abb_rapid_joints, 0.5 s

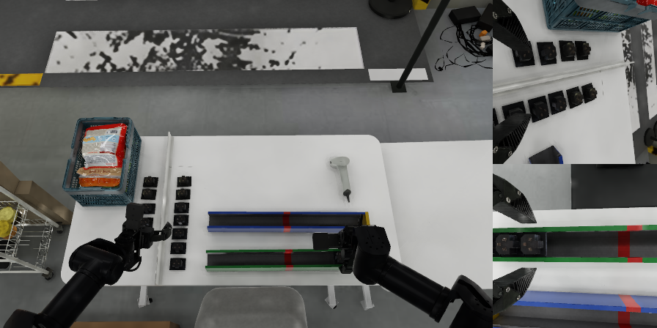R joints -29 -57 61 -109 21 49 64, 352 -304 73, 1 0 -100, 100 -4 1, 72. L joints -21 59 -45 -94 68 29 15, 498 324 84, 60 -14 -79, -22 -97 0, 94. Camera 70 6 1362, 45 0 -90, -4 -100 -1
T_ROB_R: MoveAbsJ [-29.4,-57.2,61.4,-109.2,21.3,48.7,64.4], vmax, fine, tool0;
T_ROB_R: g_MoveTo 72.4;
T_ROB_L: MoveAbsJ [-21.3,59.1,-45.2,-93.5,67.9,28.8,15.3], vmax, fine, tool0;
T_ROB_L: g_MoveTo 93.7;

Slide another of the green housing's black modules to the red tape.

T_ROB_R: MoveAbsJ [-29.4,-57.2,61.4,-109.3,21.1,48.6,64.5], vmax, fine, tool0;
T_ROB_R: g_MoveTo 71.9;
T_ROB_L: MoveAbsJ [-21.2,59.8,-48.7,-99.4,63.0,29.7,12.1], vmax, fine, tool0;
